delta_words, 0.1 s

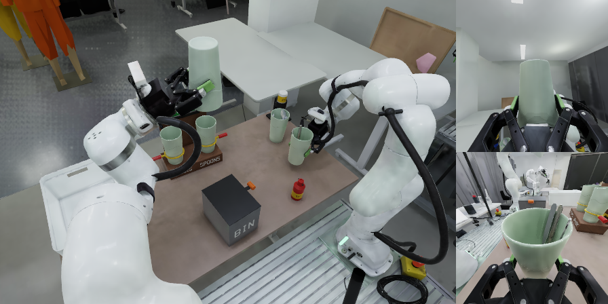R 307 867 852, -71 31 -63, -66 0 75, 77. L -48 359 613, 84 -44 31, 34 0 -94, 79. Camera 982, 1 72 70, 100 -1 0

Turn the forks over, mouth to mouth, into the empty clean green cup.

R down 13 ccw 1 close 40 L right 0 close 40
